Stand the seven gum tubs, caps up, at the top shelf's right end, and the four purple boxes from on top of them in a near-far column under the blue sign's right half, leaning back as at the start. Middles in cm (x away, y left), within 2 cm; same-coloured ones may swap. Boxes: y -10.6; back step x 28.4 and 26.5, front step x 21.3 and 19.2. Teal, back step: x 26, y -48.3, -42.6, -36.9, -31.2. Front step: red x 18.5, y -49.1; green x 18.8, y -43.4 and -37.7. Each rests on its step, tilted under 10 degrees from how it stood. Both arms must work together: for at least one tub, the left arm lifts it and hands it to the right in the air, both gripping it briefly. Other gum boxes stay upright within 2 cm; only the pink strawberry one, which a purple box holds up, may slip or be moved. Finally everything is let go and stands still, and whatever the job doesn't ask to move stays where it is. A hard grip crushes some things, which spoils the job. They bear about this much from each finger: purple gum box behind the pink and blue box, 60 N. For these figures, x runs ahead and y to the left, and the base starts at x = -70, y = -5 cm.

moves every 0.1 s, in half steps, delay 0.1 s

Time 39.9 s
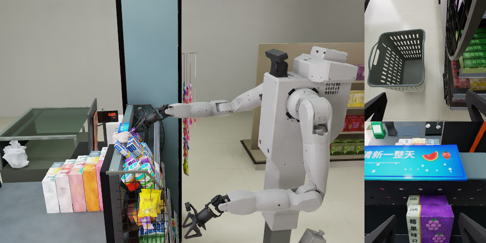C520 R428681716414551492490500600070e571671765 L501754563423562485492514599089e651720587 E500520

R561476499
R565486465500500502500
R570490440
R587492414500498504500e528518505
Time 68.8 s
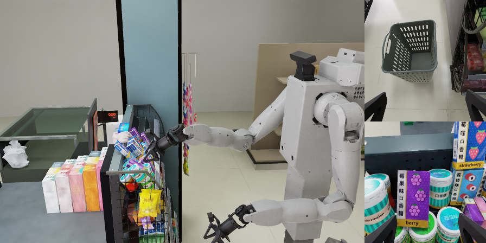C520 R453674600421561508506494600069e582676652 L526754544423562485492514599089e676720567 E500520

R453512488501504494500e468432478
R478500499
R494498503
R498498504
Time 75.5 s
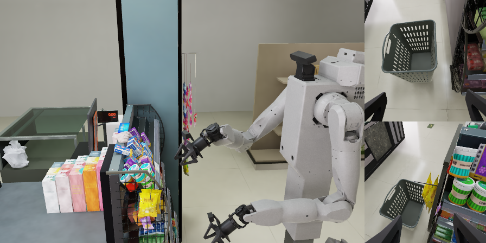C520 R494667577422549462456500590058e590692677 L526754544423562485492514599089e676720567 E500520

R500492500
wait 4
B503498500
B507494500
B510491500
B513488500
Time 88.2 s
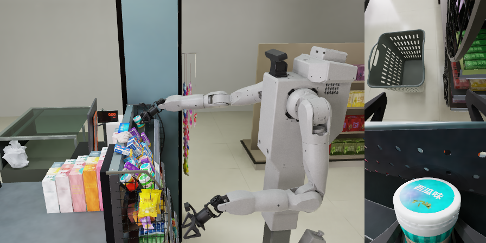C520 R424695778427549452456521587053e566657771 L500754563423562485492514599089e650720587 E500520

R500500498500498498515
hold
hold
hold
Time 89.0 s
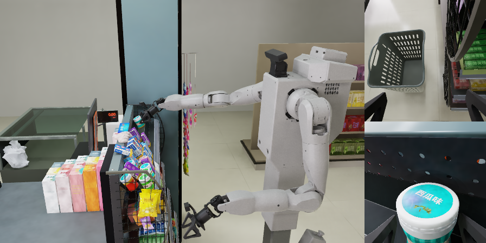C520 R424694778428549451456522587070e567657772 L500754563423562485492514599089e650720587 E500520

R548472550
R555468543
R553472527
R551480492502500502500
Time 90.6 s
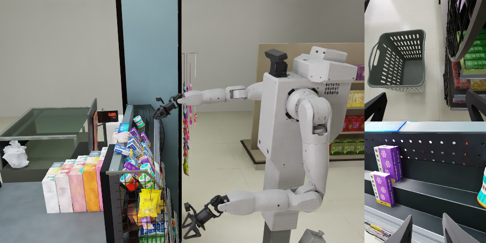C520 R454679757425546452455518587035e602654797 L500754563423562485492514599089e650720587 E500520

R528488386507502505500
R531490345507496505500e495552473
R526490334506494503500e479574455
R522496333506496503500
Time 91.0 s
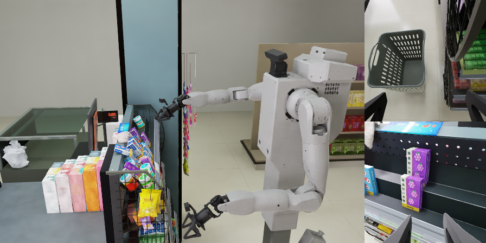C520 R459676736423546456456511589036e603657795 L500754563423562485492514599089e650720587 E500520

R521492335504496504500
R517476337503496506500
R514472345505498505500
R510468344504494502500
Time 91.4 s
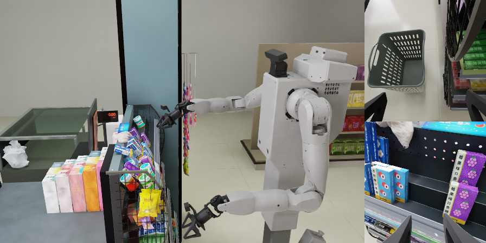C520 R463678710423548459456506589036e597670786 L500754563423562485492514599089e650720587 E500520

R511472342500490500500
R503470355498490496500
R500468365497490492500e424508429
R495466373495488487500e419490434
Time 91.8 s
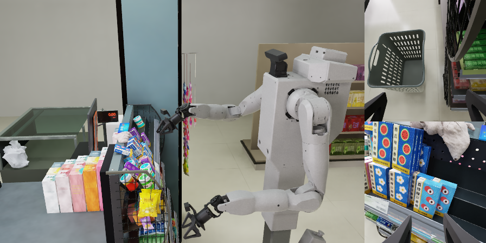C520 R465675681425551457452503588036e586681770 L500754563423562485492514599089e650720587 E500520

R490462378496486485500
R482456383496488485500
R489462370492484483500e417478416
R496472367492482479500e416454430
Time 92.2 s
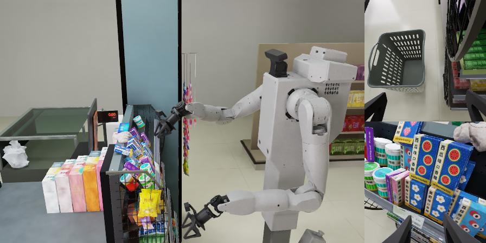C520 R464670658434557451446510584036e571680755 L500754563423562485492514599089e650720587 E500520

R489470376495484477500e413436439
R467460385494486481500e411426433
R462460379494484481500e410418425
R452472383494484481500e417418420
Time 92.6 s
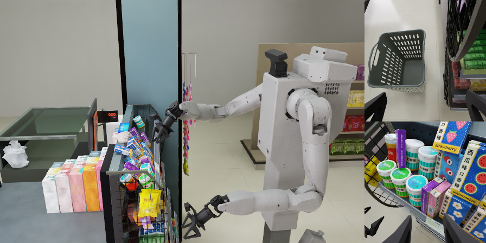C520 R463669634450564442440522576036e556671743 L500754563423562485492514599089e650720587 E500520

R442480394494486481500e423418416
R428486409496488483500e432418415
R421486420495490487500e438418412
R422488426495490489500e446420409
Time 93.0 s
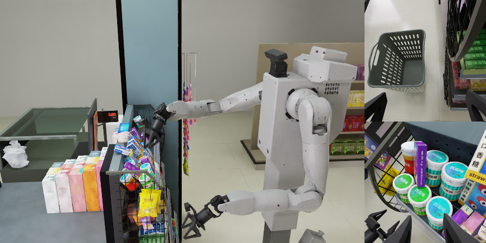C520 R454670616464568436436533570036e544659729 L500754563423562485492514599089e650720587 E500520

R425488433497492490500
R445498441499496494500
R462510447500498496500
R485516456e484458462
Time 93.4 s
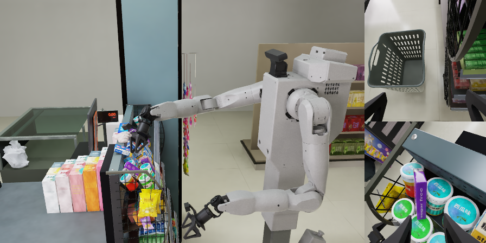C520 R441670606471569434436537567036e536648714 L500754563423562485492514599089e650720587 E500520

R489522471e488460478
R491498491
R484476500
R494484501
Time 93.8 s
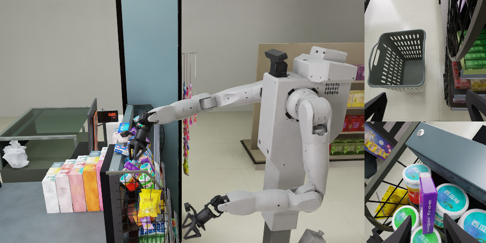C520 R440676598474570433435538565036e535644708 L500754563423562484491514599089e650720587 E500520

R498494502
hold
hold
R495504495498498498500
R489508489501498494500
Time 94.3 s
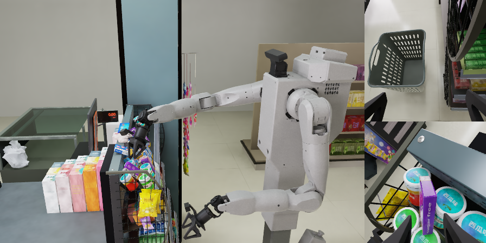C520 R439674599473569433435538566036e534643708 L500754563423562484491514599089e650720587 E500520

R482516484503498492500
R488514466501496492500e493462441
R493512461e494464447
R490504467
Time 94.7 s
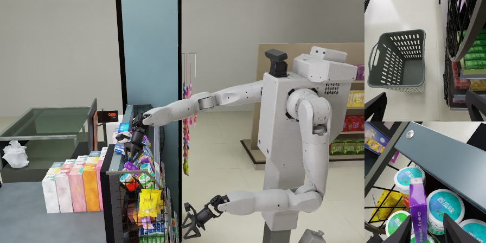C520 R436680597479571433436542565036e534640700 L500754563423562485492514599089e650720587 E500520

R491502475
R492510481
R497508488502500500474
R501500492502500500474
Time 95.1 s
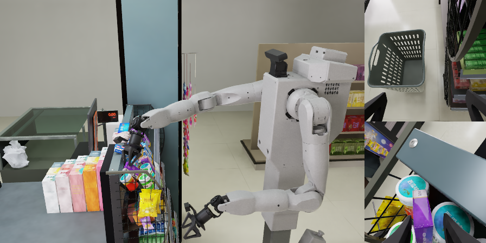C520 R435681592478570432436542564030e534638694 L500754563423562485492514599089e650720587 E500520

R500498498500500500486
R498498502500500500492
R498498502502500500493
R498498502502500500493
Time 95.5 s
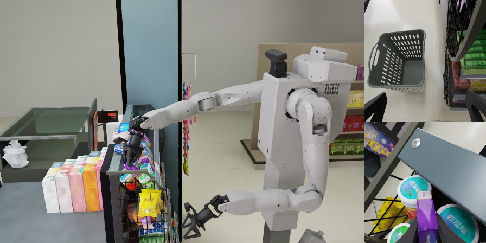C520 R435681591479570432436543564018e534638693 L500754563423562485492514599089e650720587 E500520

hold
hold
Re495480505
Re495478507
R498494502
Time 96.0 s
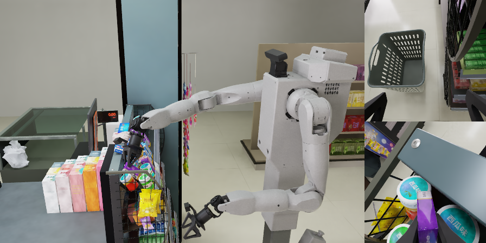C520 R435682591479571432436542564018e533636692 L500754563423562485492514599089e650720587 E500520

R500498500
hold
hold
hold
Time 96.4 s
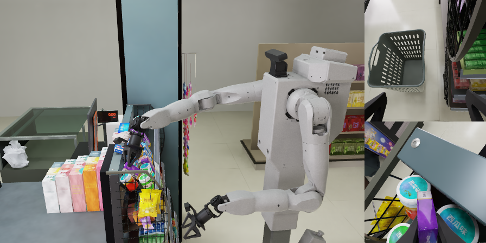C520 R435682591479571433436542564018e533635692 L500754563423562485492514599089e650720587 E500520

R500496500
hold
hold
hold
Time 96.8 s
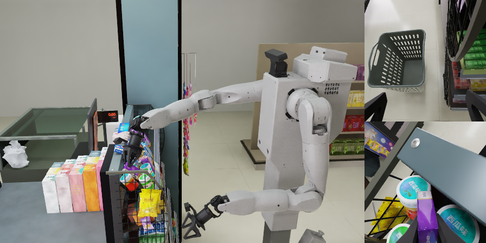C520 R435682591479571433436542564018e533635693 L500754563423562485492514599089e650720587 E500520

R500488500
R500478500
R498468502
R498458502
R507448507496498503490 L504490498500502500476
R517440512491496505490 L507484495502504502476
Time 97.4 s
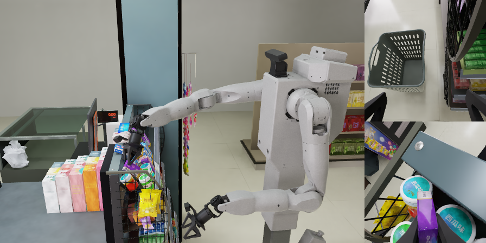C520 R435678591479572434436541565018e533633695 L500754563423562485492514599084e650720586 E500520

R527440523489494505490e492468580 L518466488504510502488
R530444536491494505490e495464590 L529452477504512502500
R546448556491494507490 L543432459502516504500
R556454569489494507490 L549422458503520506500
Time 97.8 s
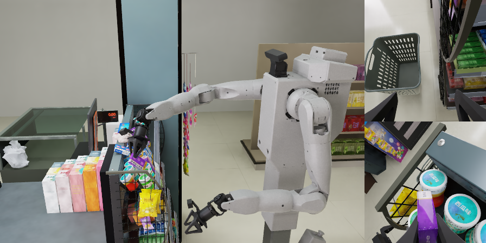C520 R443669595480567429432542559018e532629709 L504747562421561493499510599065e654719581 E500520

R576466586487492505490e522492650 L553416460503524506500
R587474601487492505490e533492661 L553416458503524506500
R587476617485490506490e546494667 L547412461503524506500
R591478630485488508490e558496670 L543410463503524506500
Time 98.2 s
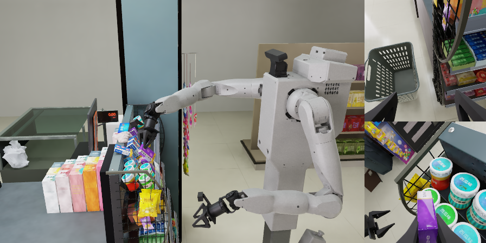C520 R454664606481562424427543553018e535628730 L513730554418556509515506599065e664715565 E500520

R581486651483486510490e572502674 L536406468505526509500
R570494670480484512490e584510675 L532404470505526509500
R556506690478484512490e595518668 L526402471505526507500
R544514707476482513490e604522661 L519400474505526507500
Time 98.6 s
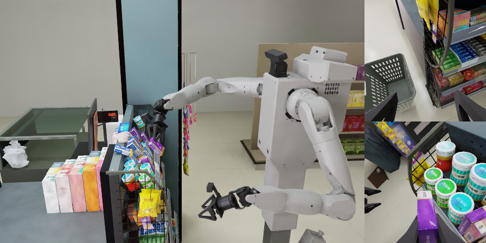C520 R464662623485555418422544544018e543629751 L520712548418551527532502595065e669708550 E500520

R537520716474482513490e607524650 L511396473505526509500e494448417
R530520721474482513490e608522638 L507396475505528509500e488446418
R528522723476480513490e606522622 L507396475505528509500
R526526719476482513490e600520605 L504396470505526509500
